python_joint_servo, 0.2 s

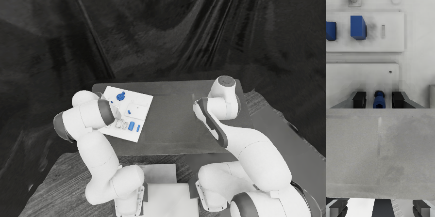R joints 1 -39 0 -158 1 120 46, 334 -243 316, 2 1 -100, -1 -100 -1, 78. L joints 17 28 0 -134 0 162 81, 485 395 30, 0 0 -100, -33 -94 0, 30. Camera -95 38 1197, 47 -3 -88, -7 -100 -1
right.servo_j([0.013, -0.674, 0.003, -2.751, 0.017, 2.093, 0.802])
right.gripper.move(0.078)
left.servo_j([0.305, 0.497, -0.006, -2.338, 0.001, 2.831, 1.416])
left.gripper.move(0.030)

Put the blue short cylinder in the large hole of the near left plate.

left.servo_j([0.300, 0.462, -0.002, -2.366, 0.003, 2.823, 1.411])
left.gripper.move(0.031)
